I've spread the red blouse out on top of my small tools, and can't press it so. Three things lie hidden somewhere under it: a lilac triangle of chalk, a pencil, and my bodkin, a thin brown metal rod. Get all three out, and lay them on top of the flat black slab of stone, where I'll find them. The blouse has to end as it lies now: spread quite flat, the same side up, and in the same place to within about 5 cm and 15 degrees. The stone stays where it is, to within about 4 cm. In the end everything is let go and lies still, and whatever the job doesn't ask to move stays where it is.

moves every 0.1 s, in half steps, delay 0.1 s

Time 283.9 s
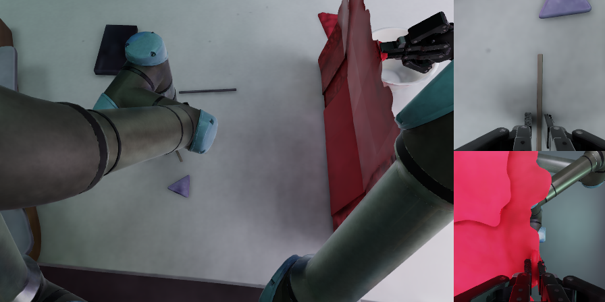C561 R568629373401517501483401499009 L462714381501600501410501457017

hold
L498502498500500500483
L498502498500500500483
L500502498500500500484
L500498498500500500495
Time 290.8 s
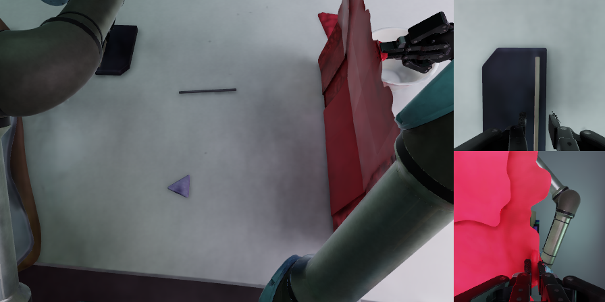C561 R568629373401517501483401499009 L410700456500600500400500506043

L500498502500500500530
L500500502500500500518
hold
hold
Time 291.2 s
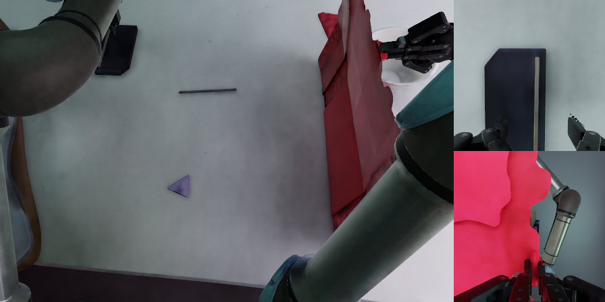C561 R568629373401517501483401499009 L410700456500600500400500506074

hold
L506500498
L525496488
L553492475
L580484459
L601482442
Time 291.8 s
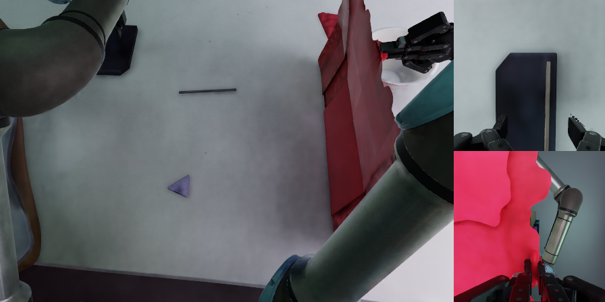C561 R568629373401517501483401499009 L416700453500600500400500506074

L618480423500498500500
L627482404
L629484386
L630486366500498500500
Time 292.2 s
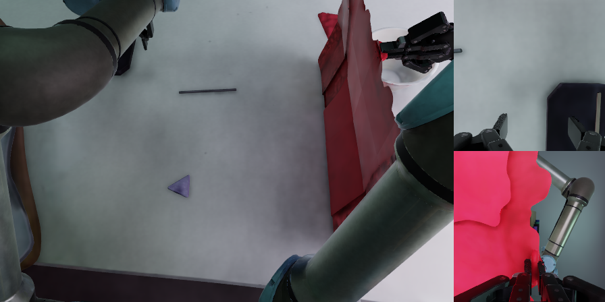C561 R568629373401517501483401499009 L440697436500600499400500505074

L623490350
L612496335
L596504324502498500500
L579510317
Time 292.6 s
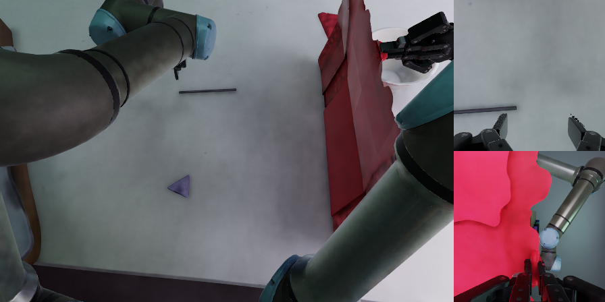C561 R568629373401517501483401499009 L462696406500600500400500504074

L561516316500496500500
L543520321
L526526330
L511528341
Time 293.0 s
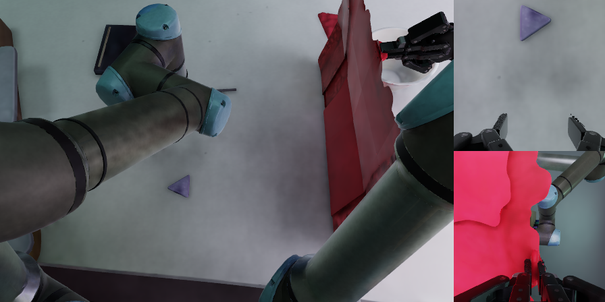C561 R568629373401517501483401499009 L471700373500600499400500502074

L500530360
L493528380502498500500
L488526403
L488518429
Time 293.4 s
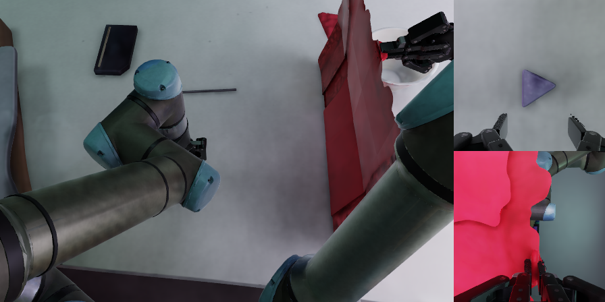C561 R568629373401517501483401499009 L470705350500600500400500501074

L491512456
L497504482
L498502496
hold
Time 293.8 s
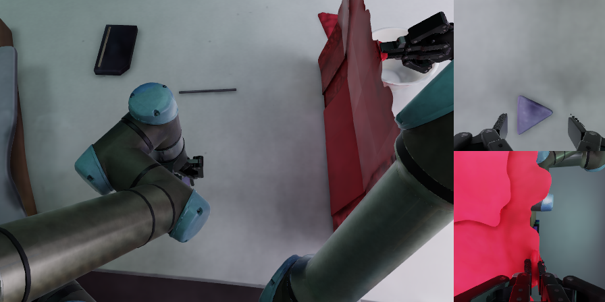C561 R568629373401517501483401499009 L469707344500600500400500501074

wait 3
L502510498
L502518498
L502526498498502500500
L500526498
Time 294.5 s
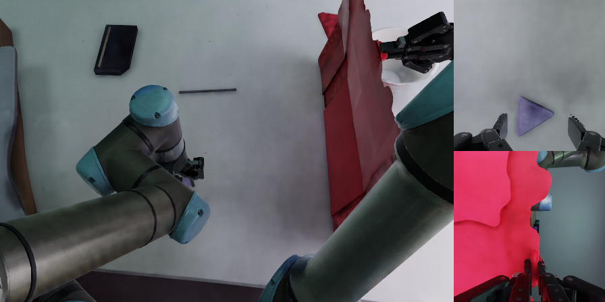C561 R568629373401517501483401499009 L469709344500600500400500501074

L500526498
L500524498
L500520498
L500514498
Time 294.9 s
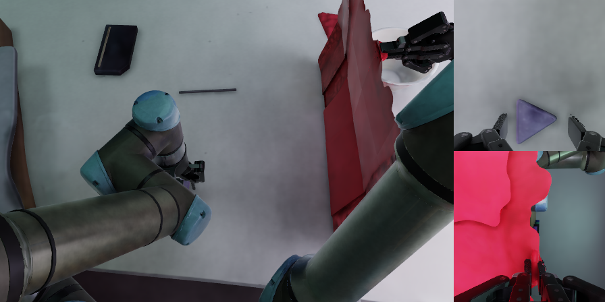C561 R568629373401517501483401499009 L469713344500600500400500502074

L500508498
L500506498
L500504498500500500460
L500502498500500500460
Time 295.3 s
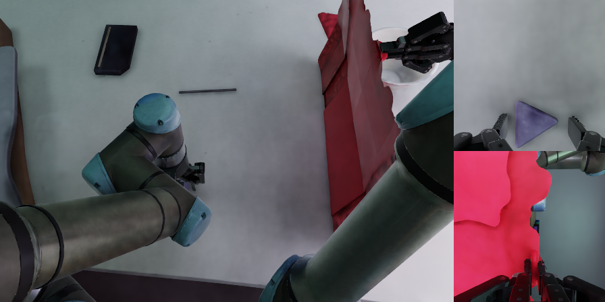C561 R568629373401517501483401499009 L469715344500600500400500502073

L500502498500500500460
L500502498500500500460
L500502498500500500460
L500502498500500500460
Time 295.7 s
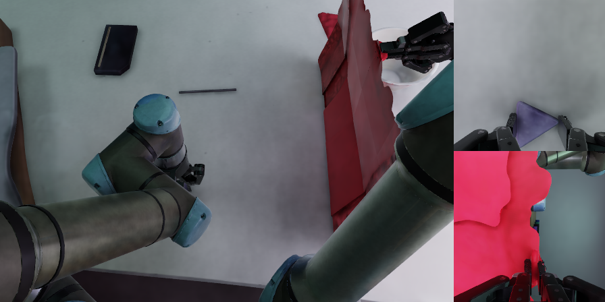C561 R568629373401517501483401499009 L469715344500600500400500502052

L498502498500500500460
hold
hold
hold
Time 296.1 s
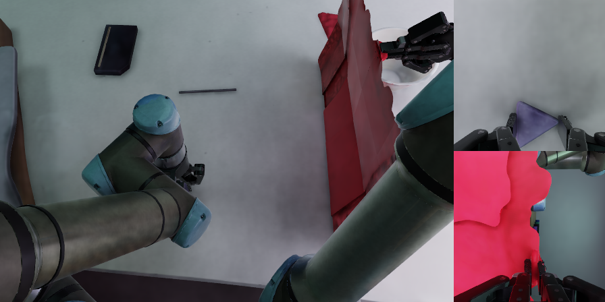C561 R568629373401517501483401499009 L469715344500600500400500502052

hold
L498490498
L498478498
L500452500
L500436500
L502452500
